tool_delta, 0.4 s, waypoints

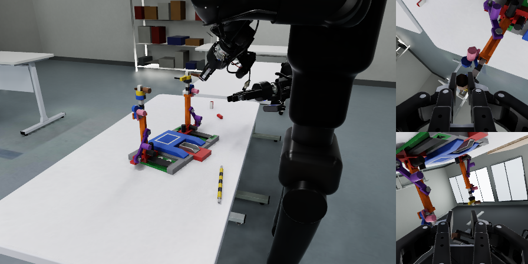R 130 313 1029, -87 7 -48, 44 -29 -85, 30. L 20 223 1012, -35 61 71, -50 52 -70, 17. Camera 470, 0 40 92, 100 0 0

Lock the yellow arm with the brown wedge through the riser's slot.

R500500500500500500501 L497497504500500500483
